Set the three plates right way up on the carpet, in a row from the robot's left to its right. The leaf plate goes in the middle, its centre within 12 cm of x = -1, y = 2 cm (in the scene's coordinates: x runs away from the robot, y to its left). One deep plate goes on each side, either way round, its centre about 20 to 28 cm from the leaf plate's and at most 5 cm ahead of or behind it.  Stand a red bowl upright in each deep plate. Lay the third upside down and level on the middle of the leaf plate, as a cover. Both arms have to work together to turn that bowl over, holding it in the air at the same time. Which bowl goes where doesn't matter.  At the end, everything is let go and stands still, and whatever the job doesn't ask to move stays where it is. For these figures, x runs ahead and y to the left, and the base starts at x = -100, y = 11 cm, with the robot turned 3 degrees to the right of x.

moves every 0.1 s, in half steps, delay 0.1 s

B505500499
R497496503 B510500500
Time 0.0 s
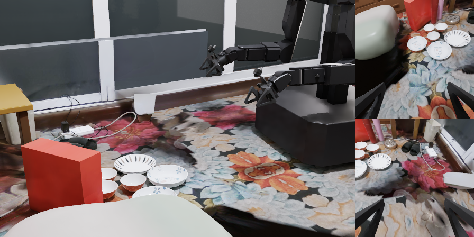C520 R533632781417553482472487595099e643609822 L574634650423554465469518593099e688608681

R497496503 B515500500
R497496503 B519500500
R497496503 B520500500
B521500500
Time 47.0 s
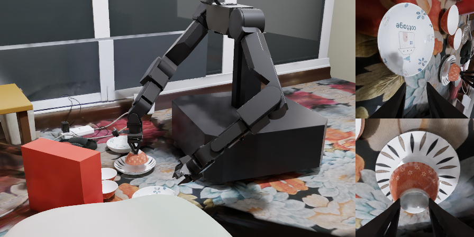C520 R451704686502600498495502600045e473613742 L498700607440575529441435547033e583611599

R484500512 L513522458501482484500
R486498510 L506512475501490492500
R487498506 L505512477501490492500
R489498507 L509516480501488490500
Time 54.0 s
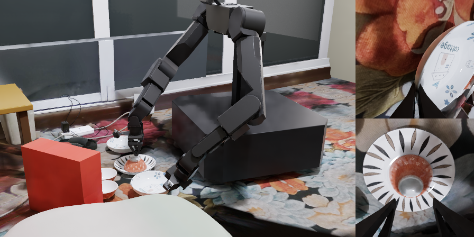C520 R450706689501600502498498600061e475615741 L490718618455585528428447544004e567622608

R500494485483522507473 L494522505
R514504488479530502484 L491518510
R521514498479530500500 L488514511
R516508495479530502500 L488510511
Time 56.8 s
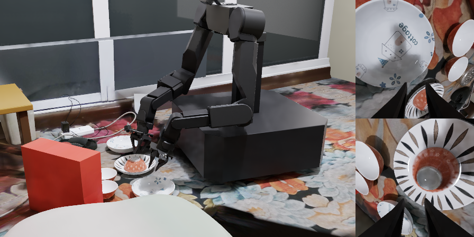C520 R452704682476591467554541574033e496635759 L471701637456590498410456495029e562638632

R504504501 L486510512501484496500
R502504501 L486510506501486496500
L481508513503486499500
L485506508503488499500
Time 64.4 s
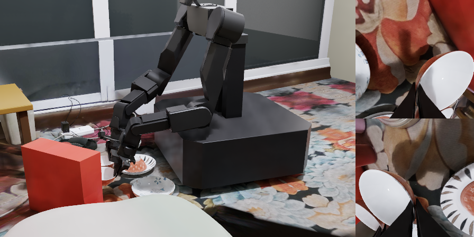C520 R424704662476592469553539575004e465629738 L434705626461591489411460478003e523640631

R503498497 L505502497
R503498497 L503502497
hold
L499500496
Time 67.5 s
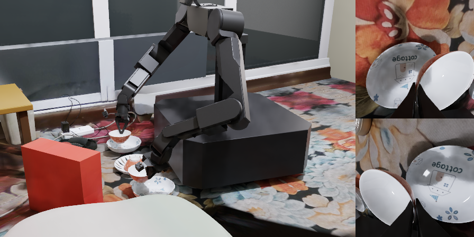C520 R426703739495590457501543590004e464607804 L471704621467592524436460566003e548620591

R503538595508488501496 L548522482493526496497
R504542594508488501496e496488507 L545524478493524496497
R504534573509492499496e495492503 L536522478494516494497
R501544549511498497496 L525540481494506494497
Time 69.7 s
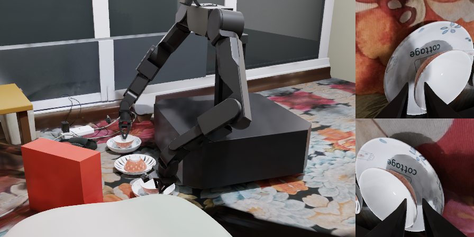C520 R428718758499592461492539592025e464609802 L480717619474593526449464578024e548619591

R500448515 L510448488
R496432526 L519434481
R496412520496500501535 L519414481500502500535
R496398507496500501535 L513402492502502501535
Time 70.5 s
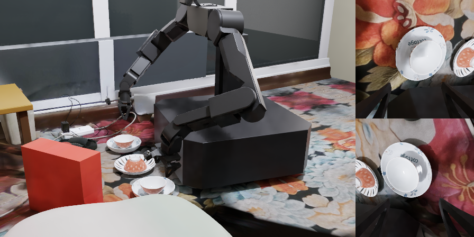C520 R427691765499593463492537593085e466590818 L483689614475593525449465578085e557607581

R503490484 L505496506
R502496488 L505500504
R501496490 L504498501
R501496490 L503498503
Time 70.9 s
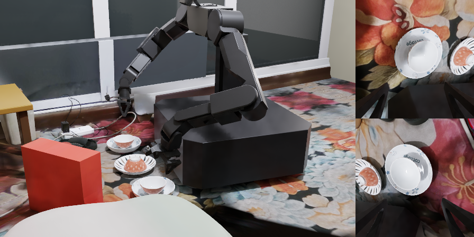C520 R427688765499593462492538592089e467588820 L483687614474593525449465579089e558605580

R501496492
R502498494
R501500496
hold
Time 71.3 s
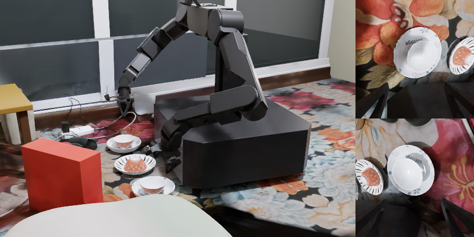C520 R427688764499592461492539592089e467588820 L483686615474593526449464579089e558605580

hold
hold
L503502497
L503502497
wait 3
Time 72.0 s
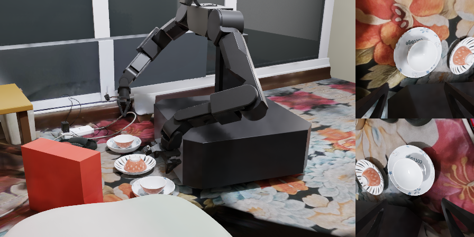C520 R427687764499592461492539592089e467588820 L483686614474593526449464579089e558604580

hold
hold
hold
hold
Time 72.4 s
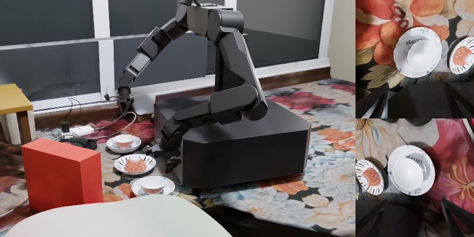C520 R427687764499592461492539592089e467588820 L483686614474593526449464579089e558604580

hold
hold
hold
hold
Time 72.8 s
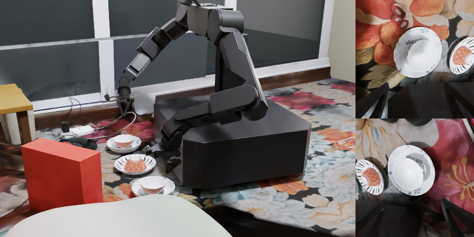C520 R427687764499592461492539592089e467588820 L483686614474593526449464579089e558604580

hold
hold
hold
hold
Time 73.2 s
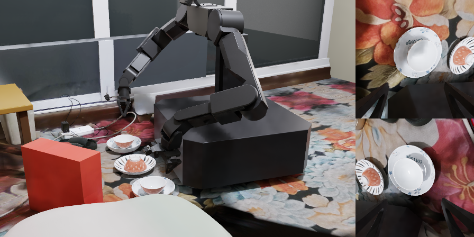C520 R427687764499592461492539592089e467588820 L483686614474593526449464579089e558604580

done
